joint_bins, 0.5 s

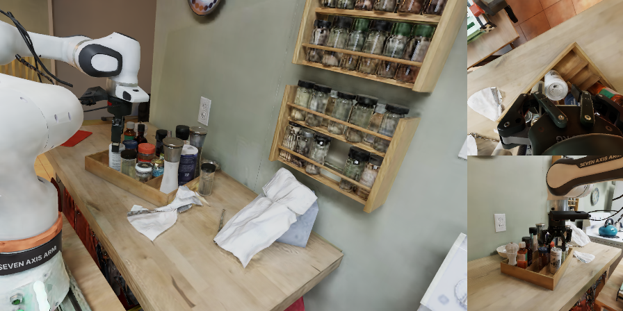R joints -49 -79 85 -132 79 92 27, 319 361 118, -6 1 -100, 48 88 -2, 66. Camera -74 -515 520, 69 62 -37, 71 -68 18

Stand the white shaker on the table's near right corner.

127 130 130 127 129 130 127 191
